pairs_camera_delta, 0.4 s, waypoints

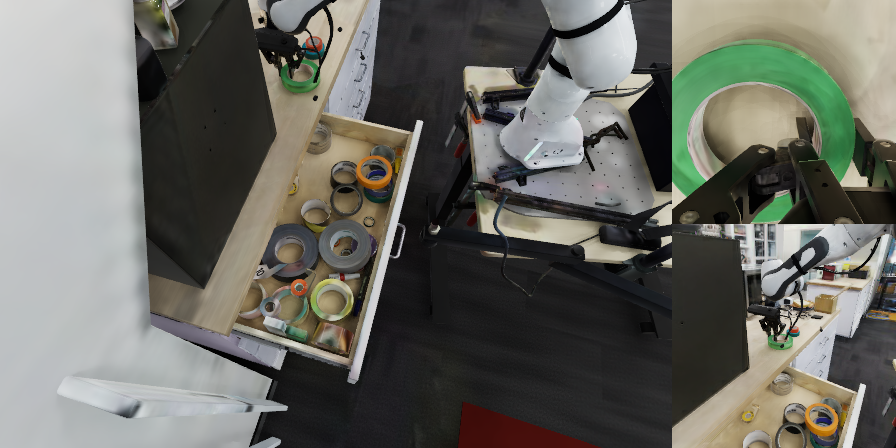R -152 -461 1107, 0 45 89, -97 -23 12, 26. Camera 798, 0 -45 -89

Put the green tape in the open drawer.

position x=+14 y=-8 z=-39 rotation rx=+0.0 ry=-0.4 rz=-1.7 grip=-26
